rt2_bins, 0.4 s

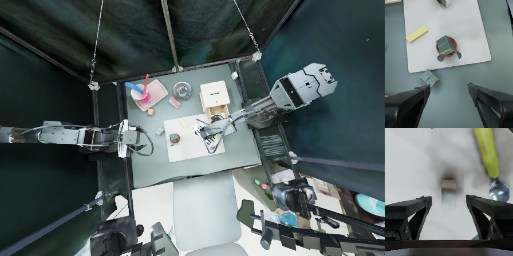R -83 -75 45, -1 0 -100, -81 -58 1, 49. L -43 224 185, -9 -50 -86, -98 17 0, 53. Camera -122 3 715, 16 -3 -99, -20 -98 0

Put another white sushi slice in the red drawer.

0 128 128 125 128 128 128 47 128 128 128 128 128 128 35
